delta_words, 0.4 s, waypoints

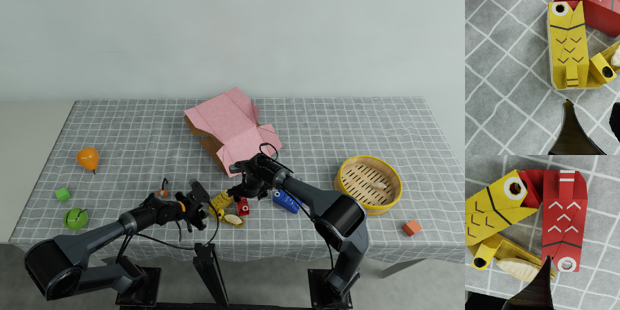R 35 857 409, -3 100 4, 98 3 18, 62. L -123 855 364, 39 86 32, 61 2 -80, 33. Camera 939, -2 82 57, 100 2 0

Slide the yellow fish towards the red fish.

R left 17 near 4 ccw 1 open 1 L left 3 up 6 away 3 tipaway 1 ccw 3 tipright 3 open 1
